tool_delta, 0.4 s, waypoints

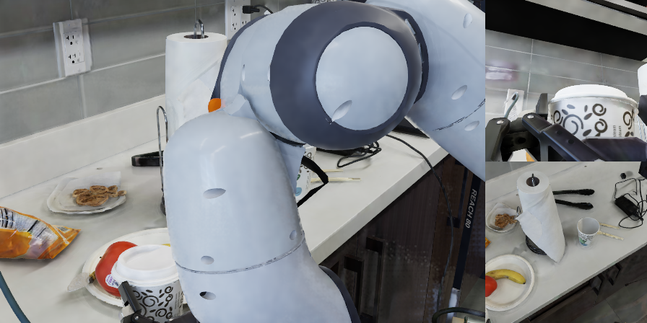R -102 381 623, -44 -69 58, 80 0 60, 89. Camera 499, 0 36 93, 100 0 0

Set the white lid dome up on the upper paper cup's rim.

R498500487500500500500
